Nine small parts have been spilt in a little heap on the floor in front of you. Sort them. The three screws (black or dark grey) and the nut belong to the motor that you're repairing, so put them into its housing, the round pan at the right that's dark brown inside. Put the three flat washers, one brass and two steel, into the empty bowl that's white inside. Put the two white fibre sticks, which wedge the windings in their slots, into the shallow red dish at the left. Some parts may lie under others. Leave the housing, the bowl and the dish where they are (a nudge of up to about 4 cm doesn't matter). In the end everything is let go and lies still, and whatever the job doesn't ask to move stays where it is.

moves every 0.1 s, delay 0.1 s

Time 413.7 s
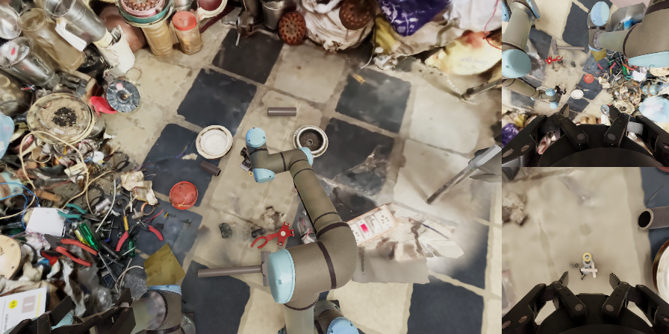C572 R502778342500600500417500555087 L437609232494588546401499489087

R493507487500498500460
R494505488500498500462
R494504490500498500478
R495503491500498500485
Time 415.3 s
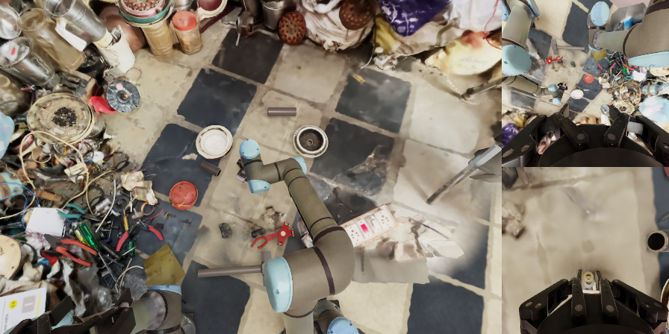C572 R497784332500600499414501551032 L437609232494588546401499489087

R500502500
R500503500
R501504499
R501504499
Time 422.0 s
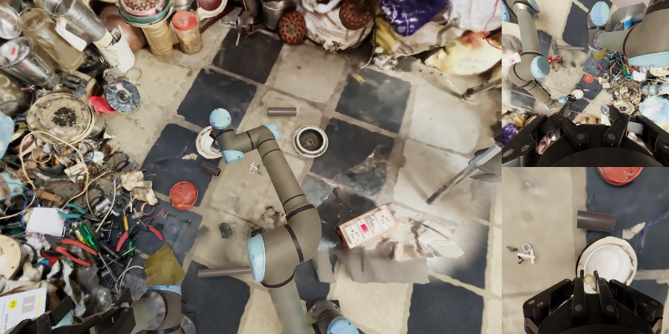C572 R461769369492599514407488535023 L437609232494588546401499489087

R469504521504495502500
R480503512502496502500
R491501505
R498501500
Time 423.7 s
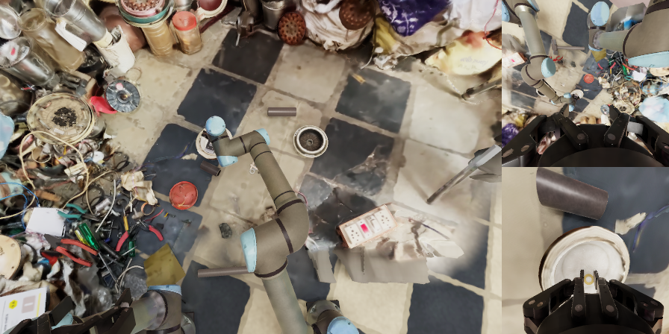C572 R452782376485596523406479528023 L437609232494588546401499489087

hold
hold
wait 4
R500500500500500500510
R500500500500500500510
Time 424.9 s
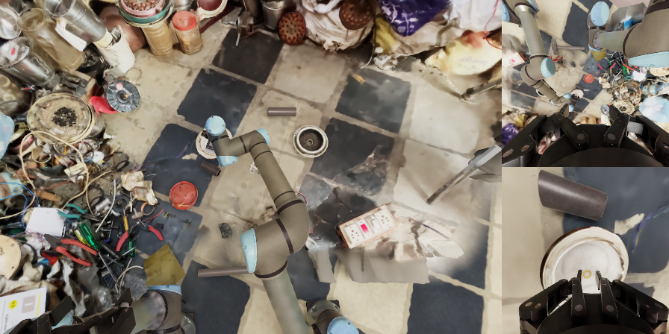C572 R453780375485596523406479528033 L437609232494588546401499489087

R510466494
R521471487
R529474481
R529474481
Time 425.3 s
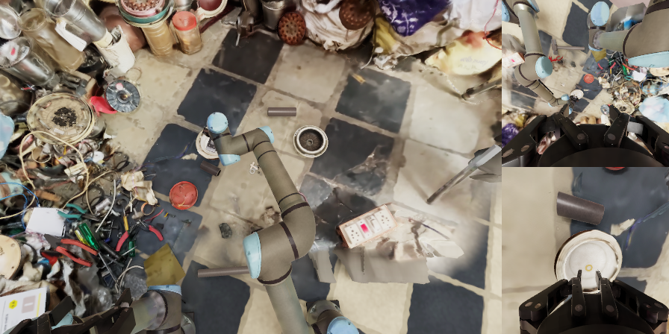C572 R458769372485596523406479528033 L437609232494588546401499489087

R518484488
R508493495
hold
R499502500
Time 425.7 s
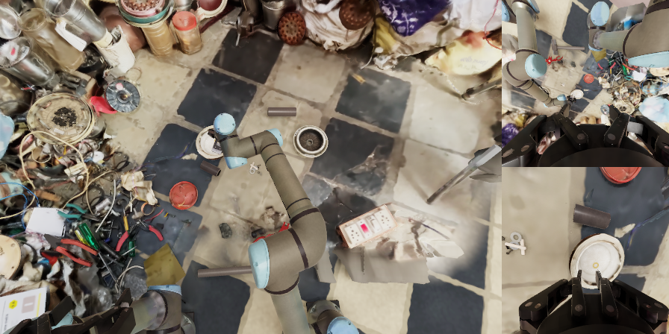C572 R463764369485596524406479528032 L437609232494588546401499489087

R499502500
R500502500
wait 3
R508505496498499498500
R531514485495496495500
R559526468491491491500
R581529452488488489500
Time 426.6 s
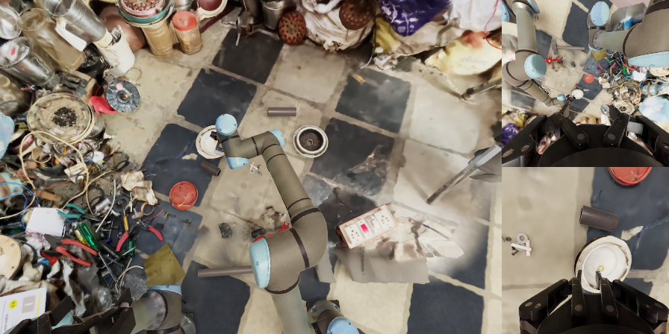C572 R472770364489598517404485525032 L437609232494588546401499489087

R583530443486486489500
R573525444487488491500
R550516459491491495500
R524505480496496498500
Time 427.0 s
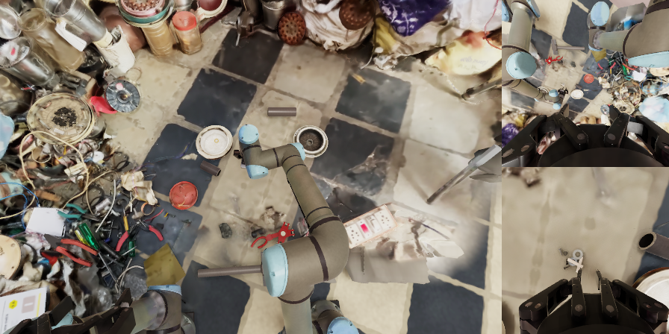C572 R498780345500600501401500511032 L437609232494588546401499489087

R507499495
R500497500
R500497501
R500497501
R500498501
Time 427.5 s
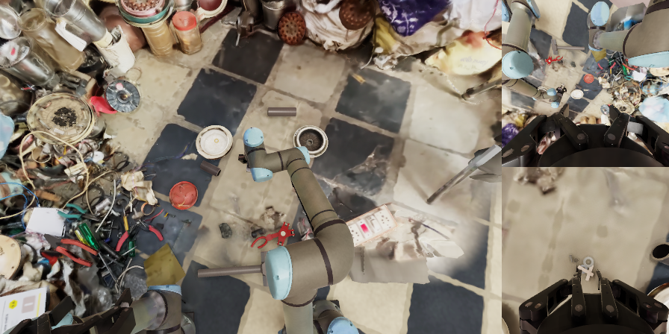C572 R500781343500600500400500509032 L437609232494588546401499489087

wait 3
R500501495
R499503491500502500500
R499505488
R498505489500502500500
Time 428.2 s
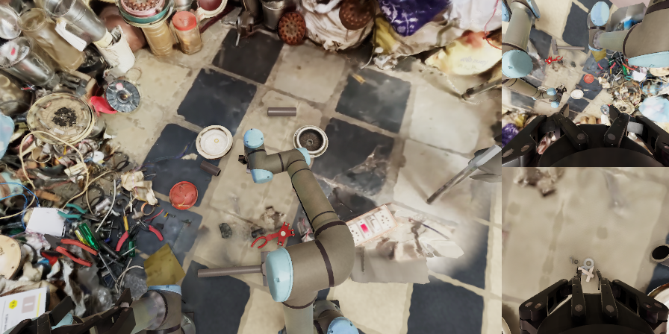C572 R500781341500600500401500511032 L437609232494588546401499489087

R499505490
R499504491500502500500
R499504492
R499504492
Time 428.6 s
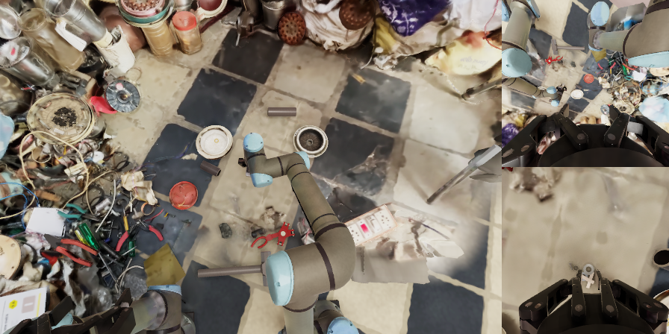C572 R500782338500600500401500513032 L437609232494588546401499489087

R499504493
R499503494500501500500
R499503494
R499503494
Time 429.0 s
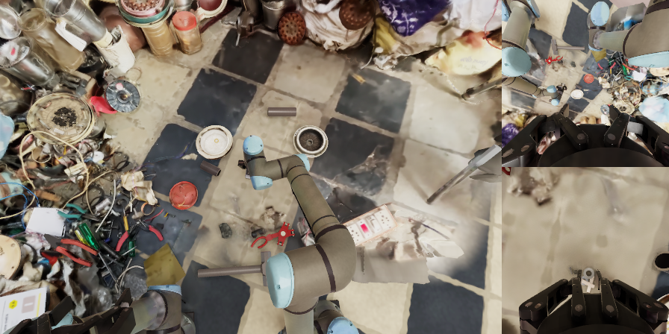C572 R500783336500600500401500514032 L437609232494588546401499489087

R499503495
R499503498
R499503499
R500504499
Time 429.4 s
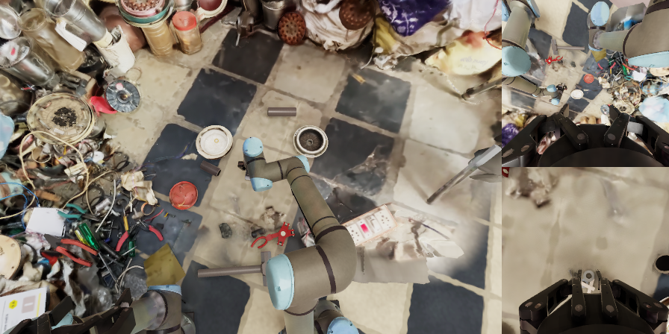C572 R499783335500600500401500514032 L437609232494588546401499489087

R500505499
R500506499
R500507499
R500507499
R500507498
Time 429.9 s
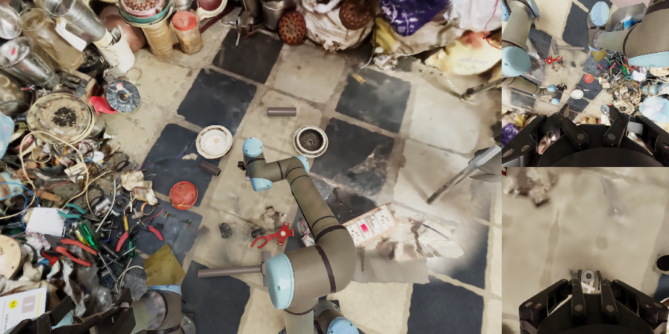C572 R499784336500600501401500514032 L437609232494588546401499489087

R500507498
R500507498
R500506499
R500506499
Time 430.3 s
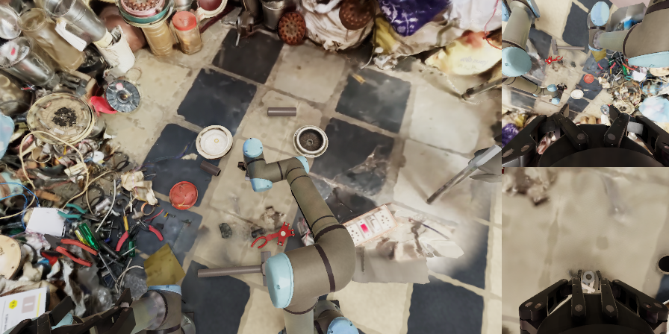C572 R499785335500600501401500514032 L437609232494588546401499489087

R500506498
R500506498
R500505498
R500504499
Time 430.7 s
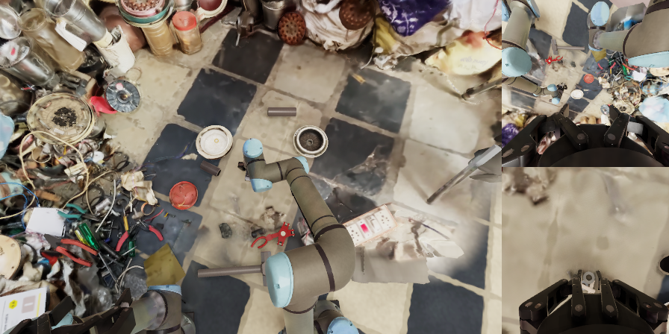C572 R499786335500600501401500514032 L437609232494588546401499489087

R500504499
R500503499
R500502499
hold
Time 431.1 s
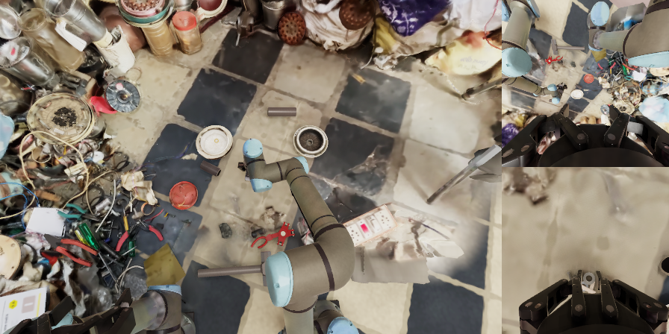C572 R499787335500600500401500514032 L437609232494588546401499489087

hold
R500501499500501500492
R500501499500501500492
R500500500500501500492
hold
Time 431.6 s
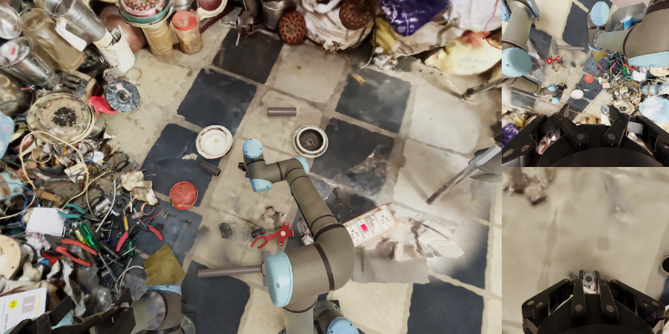C572 R500787335500600500401500515026 L437609232494588546401499489087

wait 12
R500493500
R500486500
R492474506
R485466513
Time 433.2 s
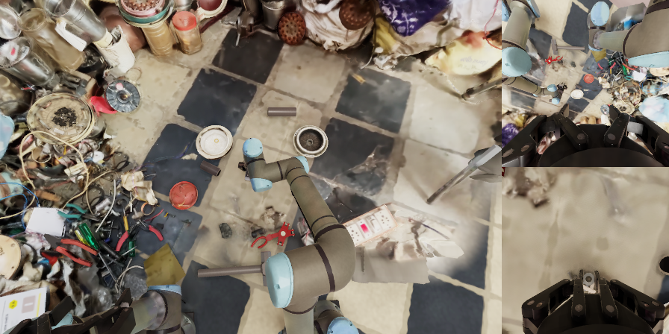C572 R499783335500600499401500515026 L437609232494588546401499489087

R479461517
R479463516
R486477510
R494490504
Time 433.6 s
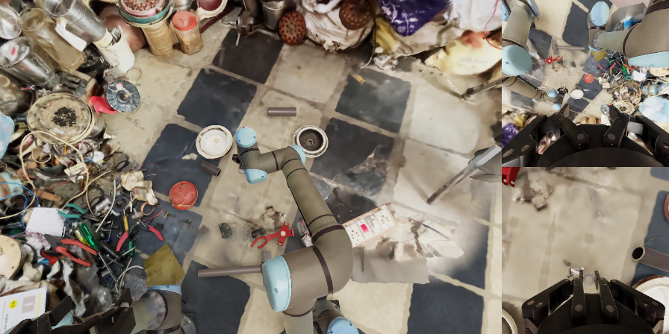C572 R492770341500600500401500515026 L437609232494588546401499489087

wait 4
R496499504501499500500
R484498515502497500500
R467497530503495501500
R452499540504493502500
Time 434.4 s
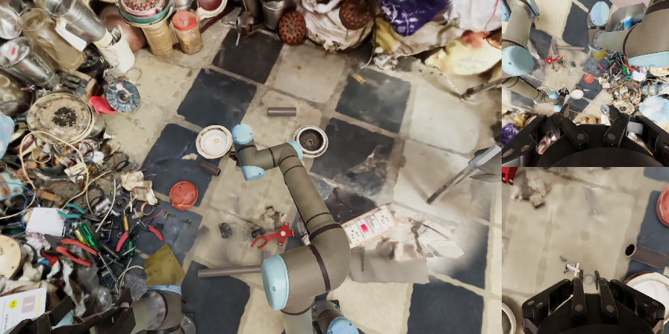C572 R487769345499600502401499512026 L437609232494588546401499489087

R441499544505492503500
R436501542506492503500
R436502536505492502500
R442503528505493502500
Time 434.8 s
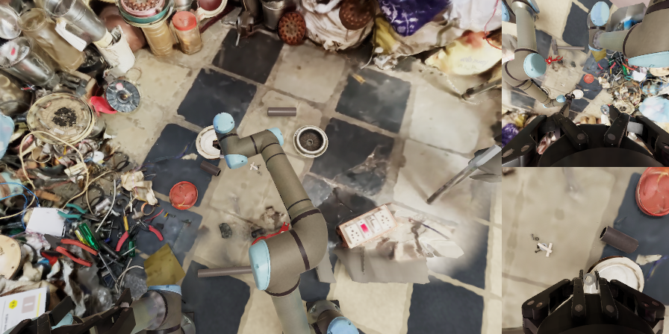C572 R465769361495599509400495503026 L437609232494588546401499489087

R452504519504493502500
R469504510502496502500
R486503504
R497502500
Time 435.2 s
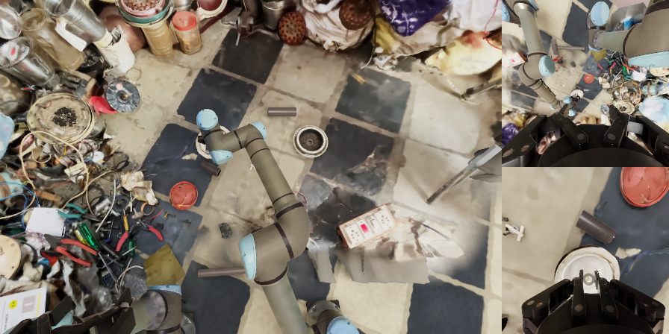C572 R452770366492599512400493497026 L437609232494588546401499489087

hold
hold
hold
hold
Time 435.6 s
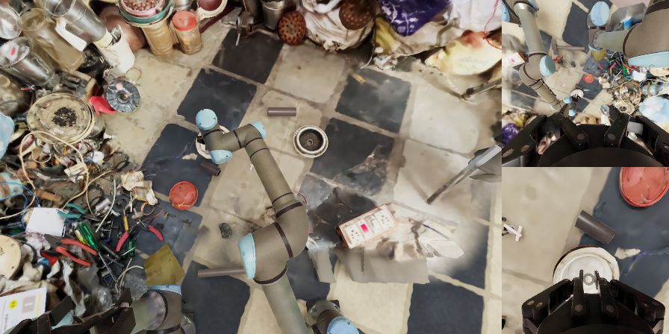C572 R452770366492599511400493497026 L437609232494588546401499489087

R499512501
R499535502
R500546502
R500533500
R501511499
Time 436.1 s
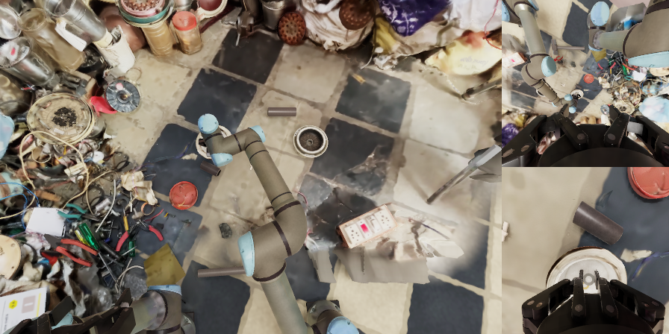C572 R452781366492599512400493497026 L437609232494588546401499489087

R501502499
R501502499
hold
hold
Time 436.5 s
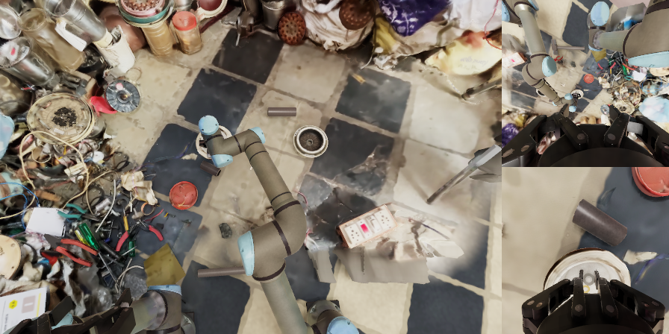C572 R452782366492599511400493497026 L437609232494588546401499489087

R500499501500500500508
R500499501500500500508
R500497501500500500508
R501498499
R500484500
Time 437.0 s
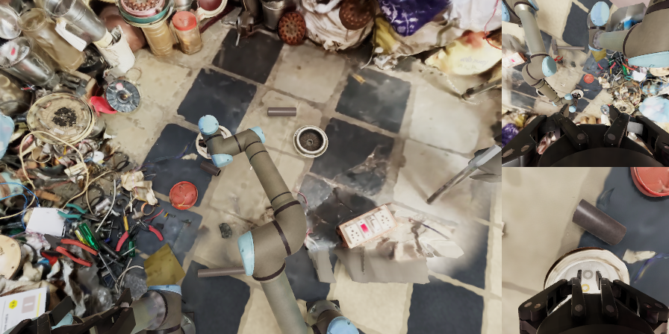C572 R452781366492599511400493497034 L437609232494588546401499489087

R500470500
R511460495
R523460489
R520475490
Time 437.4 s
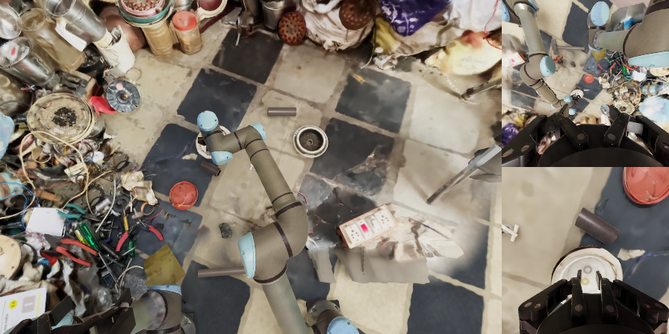C572 R455770364493599511400493497034 L437609232494588546401499489087

R509488497
hold
hold
hold
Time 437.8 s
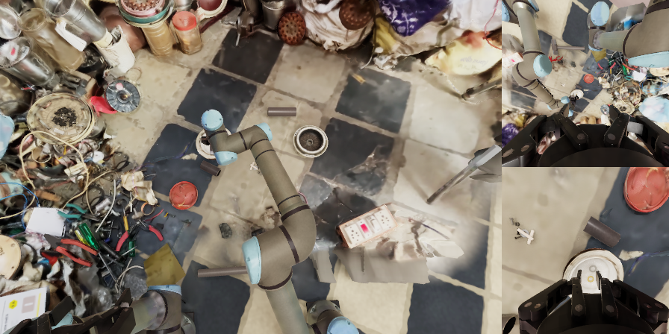C572 R457767363492599512400493496034 L437609232494588546401499489087

hold
R504502499500499499500
R516505497
R533508493499497498500
R550507489498496497500
R561510482497494496500
R568514475496493496500
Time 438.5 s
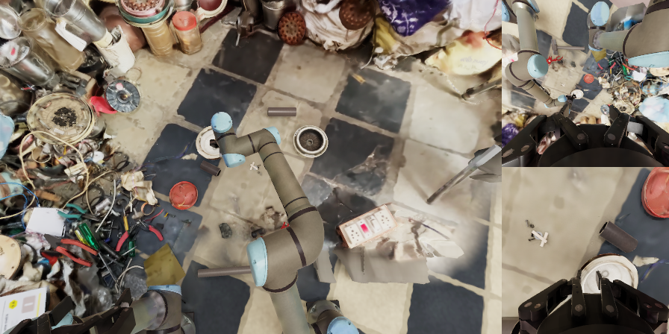C572 R473772360496600509400496492034 L437609232494588546401499489087

R571515468496493497500
R569515462496493497500
R564514460496494498500
R554511461496494498500
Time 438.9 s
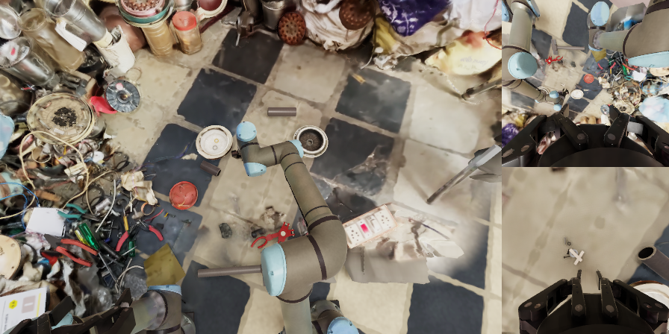C572 R498778347499600503401499483034 L437609232494588546401499489087

R541509468497495499500
R525505478499497499500
R512501491
R503499498
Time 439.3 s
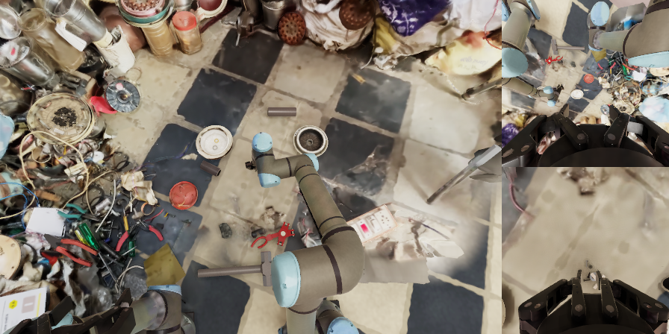C572 R509780338500600500402500479034 L437609232494588546401499489087

hold
hold
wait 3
R501501496500500500482
R502503492500500500482
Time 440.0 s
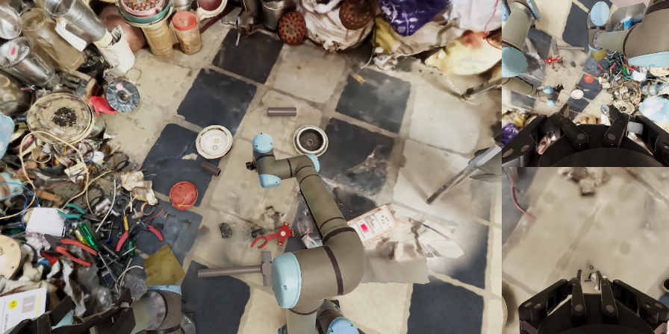C572 R509780338500600500402500479033 L437609232494588546401499489087

R503504490500500500484
R503503491
R503503492
R502503493
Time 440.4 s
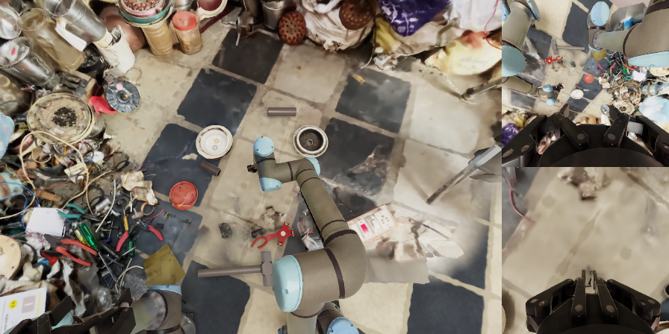C572 R510782334500600500402500479016 L437609232494588546401499489087

R502503494
R502503494
R502502494
R502502495
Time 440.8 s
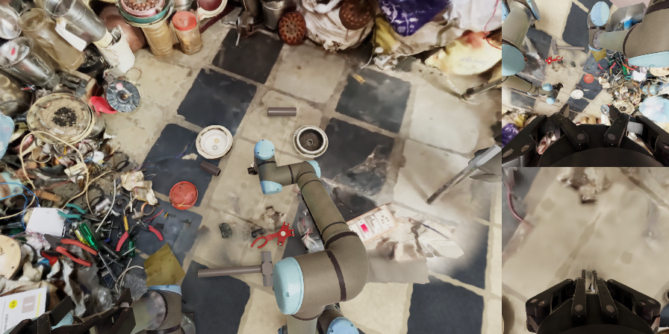C572 R510783332500600500402500479016 L437609232494588546401499489087

R502502496
R501502497
R501501497
R501501499
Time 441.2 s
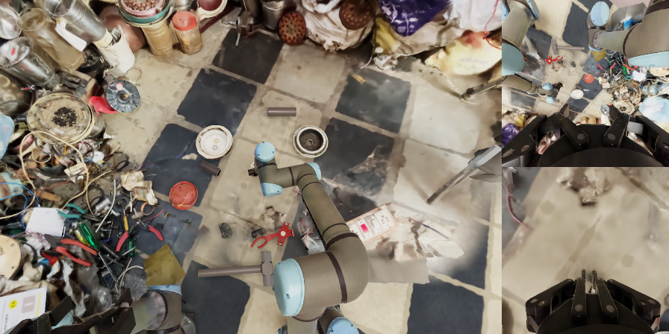C572 R511784331500600500402500479016 L437609232494588546401499489087

R501502499
R500503500
R500504500
R500505500
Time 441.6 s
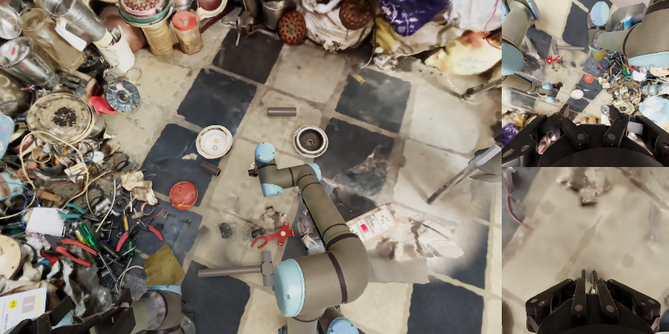C572 R511784331500600501402500479016 L437609232494588546401499489087

R500505499
R500505499
R500505499
R500506500
